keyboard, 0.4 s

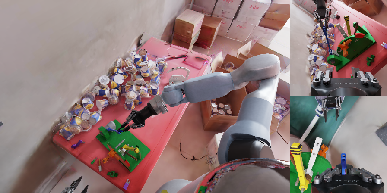R -118 704 332, -83 36 -43, -55 -66 51, 12. L -238 708 115, 22 50 84, 38 75 -55, 46. Camera 906, 0 80 60, 100 0 0

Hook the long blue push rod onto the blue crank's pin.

R> a2 f4 w3 x12
